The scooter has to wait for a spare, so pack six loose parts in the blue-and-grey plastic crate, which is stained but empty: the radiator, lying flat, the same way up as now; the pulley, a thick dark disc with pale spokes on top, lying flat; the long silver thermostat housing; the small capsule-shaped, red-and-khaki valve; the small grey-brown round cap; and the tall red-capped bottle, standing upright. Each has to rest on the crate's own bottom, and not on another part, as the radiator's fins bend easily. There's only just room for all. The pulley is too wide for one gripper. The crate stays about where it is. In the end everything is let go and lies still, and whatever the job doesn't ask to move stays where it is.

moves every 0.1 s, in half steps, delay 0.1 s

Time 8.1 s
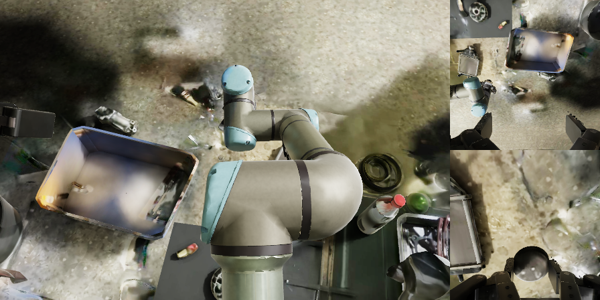C563 R515766405512598516421500561045 L437604316507588547402499518088

R395480420502564499490
R382492413500570500490
R382492411500570500490
R382494411500570500490
R384492410501570498490
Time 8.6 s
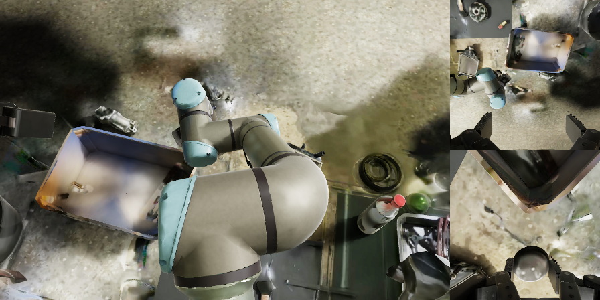C563 R491764386519598507461501592045 L437604316507588547402499518088

R384494412499568498490
R384494412500568500490
R395504420500562500490
R405508429502556499490
R434518451502538499490
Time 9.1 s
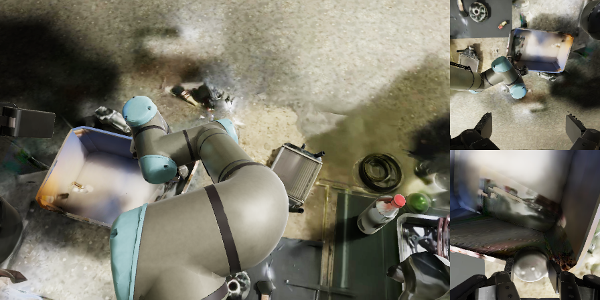C563 R466764366521598496513501599045 L437604316507588547402499518088

R453524463500526500490
R477522483500512500490
R487514491500506500490
R498508499
hold
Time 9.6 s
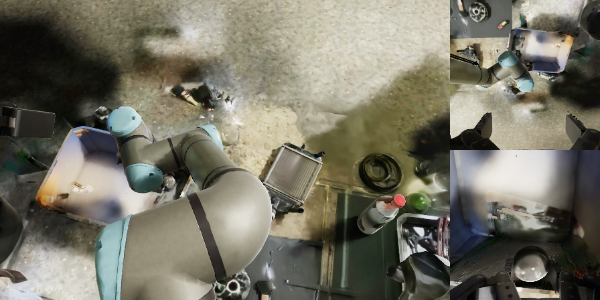C563 R459768360520598494528501596045 L437604316507588547402499518088

hold
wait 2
R498504499
R498510499
R495530497
R495548495
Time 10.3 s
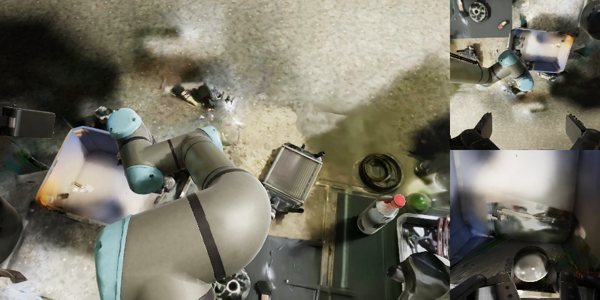C563 R459770360520598494528500596045 L437604316507588547402499518088

R494570493
R495582495500498500490
R495584497
R498582499
R499568498
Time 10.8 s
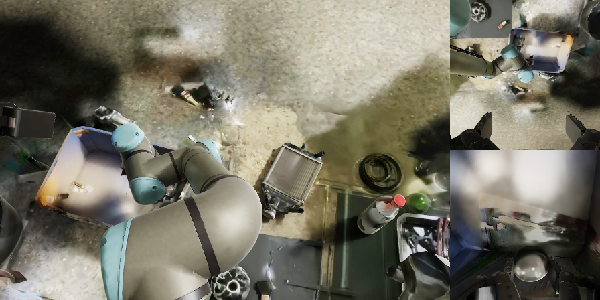C563 R457786359520598494528500596045 L437604316507588547402499518088

R499562498
R499548498
R500542500
R500530500
R500526500
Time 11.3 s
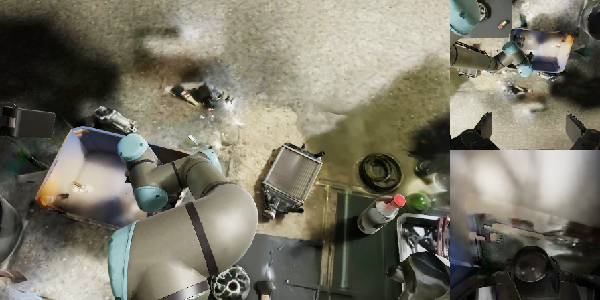C563 R457798359520598494528500596045 L437604316507588547402499518088

R500518500
R500516500
R500508500
R500506500
hold
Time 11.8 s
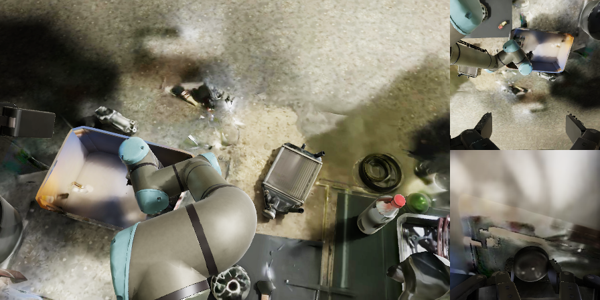C563 R457802359520598494528500596045 L437604316507588547402499518088

hold
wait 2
R500498500500500500514
R500498500500500500512
R500498500500500500512
R500498500500500500509
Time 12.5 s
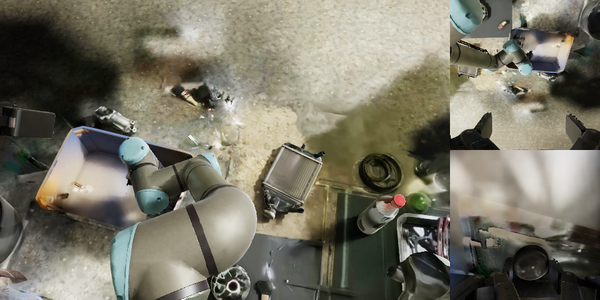C563 R457802359520598494528500596052 L437604316507588547402499518088

hold
hold
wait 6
R500496500500500500516 L500500500500500500484
R498494501500500500516 L500500500500500500484
R496476501500500500516 L500500500500500500485
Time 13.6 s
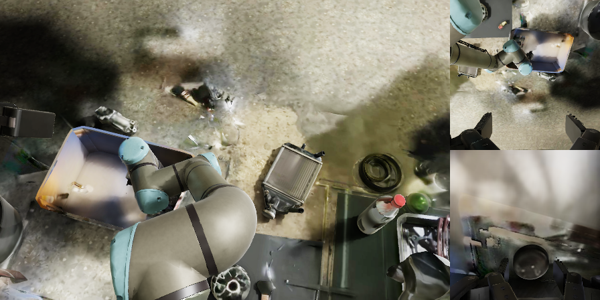C563 R457801359520598494528500596062 L437604316507588547402499518080

R494464502
R492432502
R494414502
R496386501 L502506499500498500500
R498376501 L502514499498496499500
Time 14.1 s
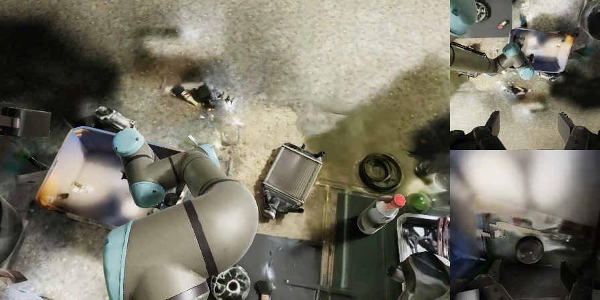C563 R456788359520598494527500596073 L437604316507588547402499518072

R509380487501500504500 L507544496493488496500
R521392476502498506500 L513568493490482492500
R549422448503498512500 L522610488485470489500
R565444434504498515500 L526630487482464486500
R589476407506500521500 L529652484478458485500
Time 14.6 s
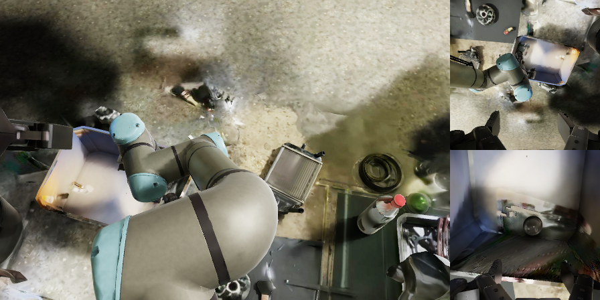C563 R461765353516599495526501596073 L439618315506591541400505504072

R598488398506498523500 L531660484475458484500
R605498388507498525500 L533666483475456484500
R603498389507498525500 L531666484475456484500
R605498388507498525500 L533664483475456484500
R607498388507498525500 L531664484475456484500
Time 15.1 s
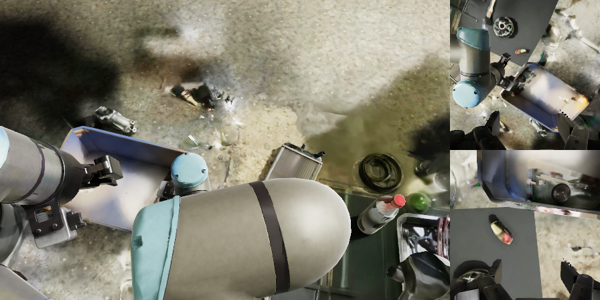C563 R481763332499600499525501597073 L446650312506596528405514472072

R607500386507498525500 L531664484475456484500
R605500386507498525500 L530666482475454484500
R602502391507498525500 L532664481475456484500
R602504393507498525500 L530666482475454482500
R588522407506500521500 L531664484475456484500
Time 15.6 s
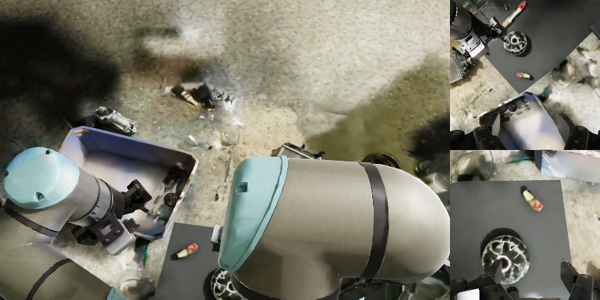C563 R507762304477597505523501597073 L454691308513599510425517436072

R574536419505500517500 L530666482475454484500
R546562447503500512500 L530664482475456484500
R530574463502498508500 L530664482475456482500
R511576485 L532662481475458484500
R505566495 L536662480476458486500
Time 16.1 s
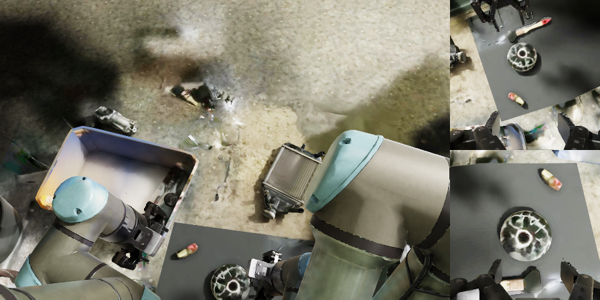C563 R520773290467594508522500598073 L461728304525597498454510412072

R500544500 L549650481481464489500
R499528498 L561642480483470490500
R499510498 L575626479490482492500
R499506498 L581620479493488496500
L579606479
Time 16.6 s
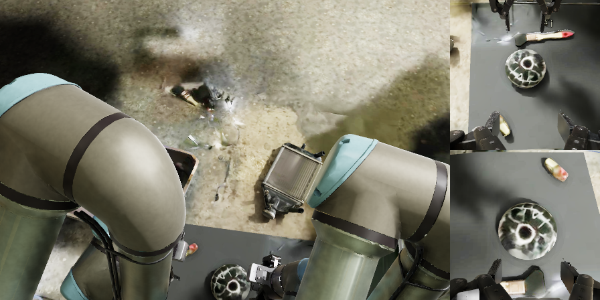C563 R520781289467594508522500598073 L474760300535594493477501403072

L572602481
L550582487
L537568490
L519540495
L512524497
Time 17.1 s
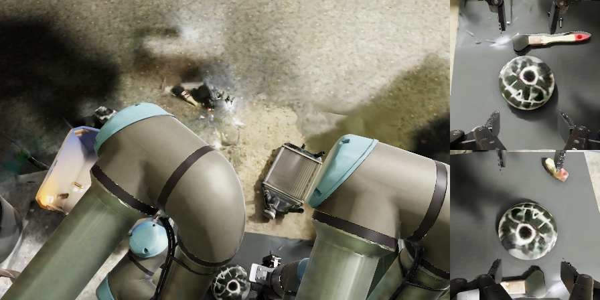C563 R520781289467594508522500598073 L487779297535593492478500402072

L504508499
L502504499
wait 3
R498506501 L500508500
R498512501 L500512500
R496532499 L500532500
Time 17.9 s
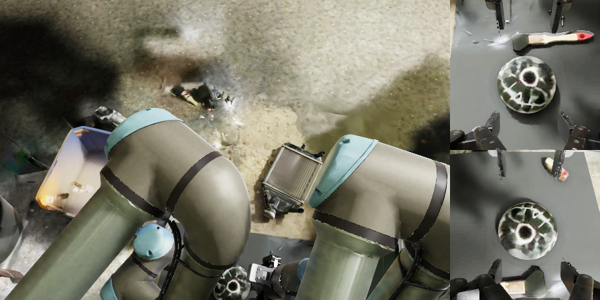C563 R520781289467594508522500598073 L488782297535593492478500402072

R494548500 L501548502
R493560498 L500562500
R494560500 L500562500
R496554499 L500554500
R494548500 L502548499
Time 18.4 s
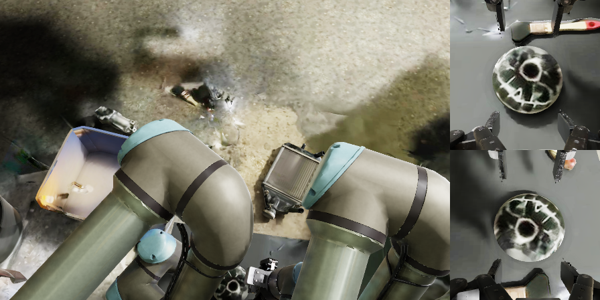C563 R519793289467594508522500598073 L488793297535593492478500402072

R494536500 L504536499
R494530500 L504532499
R494524502 L506524498
R492524500 L506524498
R492520500 L508520498
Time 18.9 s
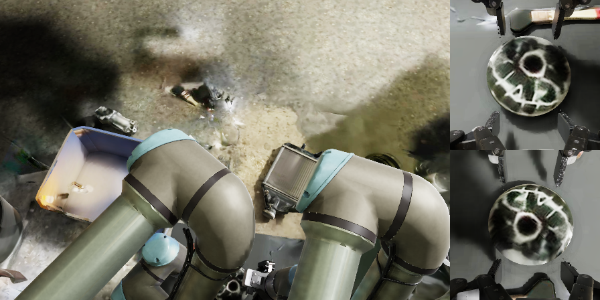C563 R518800289467594508522500598073 L489800297535593492478500402072

R492516500 L506518498
R494510502 L506510498
R492506502 L504506499
R494502502 L504502499
R494502500 L504502499
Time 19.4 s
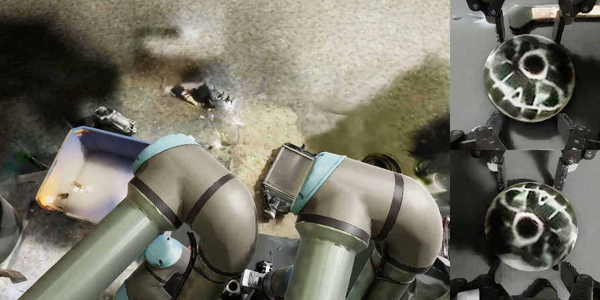C563 R517803290467594508522500598073 L490803297535593492478500402072

R494502500 L506500498
R494502500 L506500498
R494500502 L506500498
R494500502 L504500499
R496500501
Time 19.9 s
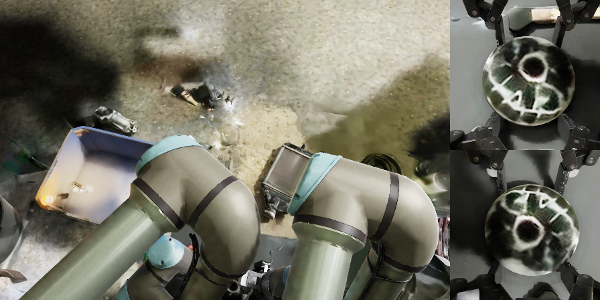C563 R516803290467594508522500598073 L491803296535593492478500402072

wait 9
R496500499 L504500499
R494500500 L506498498
R492498500 L506496498
R492496500 L508494500
R492486500 L508486500
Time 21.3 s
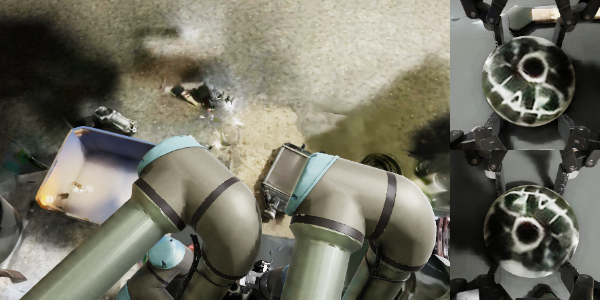C563 R515804290467594508522500598073 L491804296534594492479500402073

R494480502 L510478499
R494464502 L511462501
R494458502 L511454501
R495442503 L511438501
R492436502 L511432501
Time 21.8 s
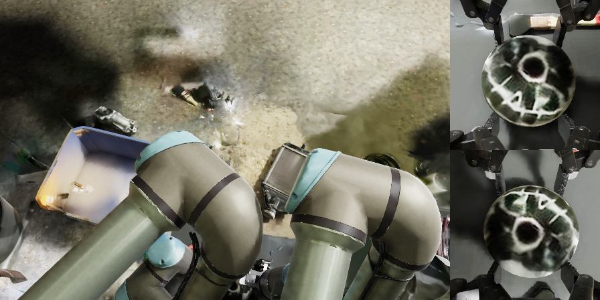C563 R515798290467594507522500598073 L491798296534594492479500402073

R492426502 L511422501
R492422502 L511420501
R493418504 L511416501
R493418504 L511416501
R487424507 L505420505
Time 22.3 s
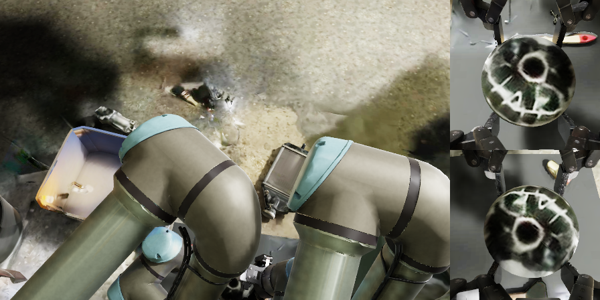C563 R515781290468594507522500598073 L491782296534594492479500402073

R482428511 L500424508
R470440520 L488436518
R461446525 L481444523
R445462537 L464460536499504496500
R435470544501502502500 L455468543
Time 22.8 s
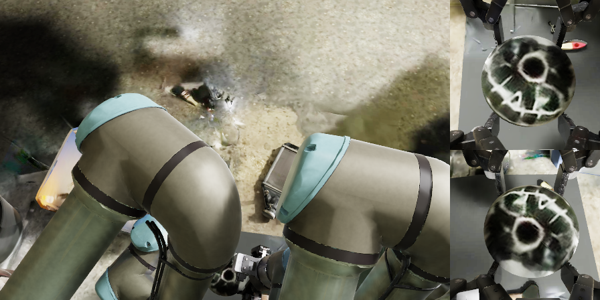C563 R512769292468594507522500597073 L488769298533594492479500402073

R421484555 L442482554
R417488561 L436488558
R410494567 L430492564
R407494565 L428494564501504496500
R408494567502502501500 L426494567
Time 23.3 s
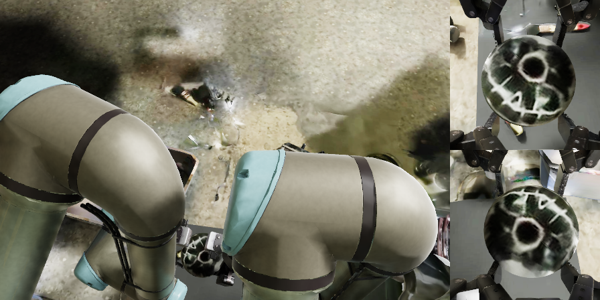C563 R495766305468594507523501597073 L471766311533594491477499403073

R408494567 L428494566
R406492568 L426494565
R405494566501502504500 L426496565
R405494566 L426496565
R405496566 L426496565499504496500
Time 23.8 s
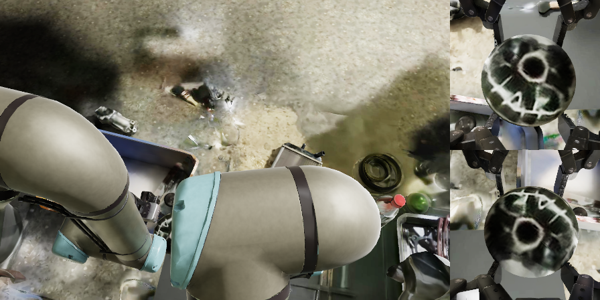C563 R476765319468594508525500597073 L452766326534594491476500403073

R404494566 L423496563
R405494566 L425496563
R500500500500500500500 L500500500500500500500
R500500500 L500500500
R561512449 L539502459
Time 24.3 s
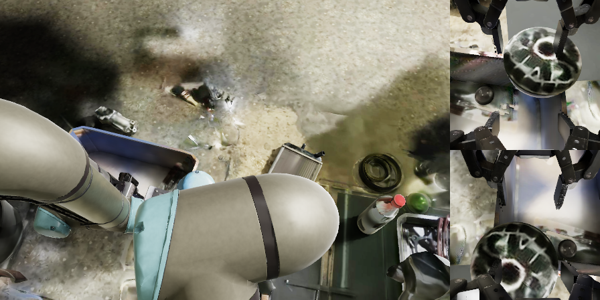C563 R463765329467594508525501597073 L440766336534594491475500403072

R506498498
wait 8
R502500499 L499500498
hold
R507500496 L497502497
R509500496 L495502495499500498500
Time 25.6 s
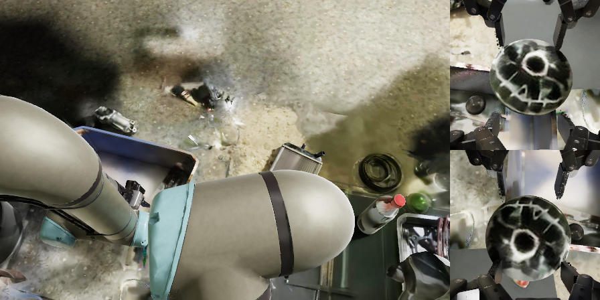C563 R467766325468594508526501597073 L443766332534594491475499403072

R513498495 L495504495
R511498495 L497502495
R511498495
R511500495
R507500496
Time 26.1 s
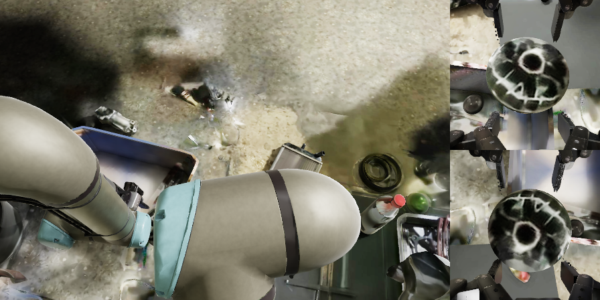C563 R470766324468594508526501597073 L442767331534593490475499403072

R505498497
hold
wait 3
R498502501 L500502500
R498506501 L500504500
R498512501 L502510499
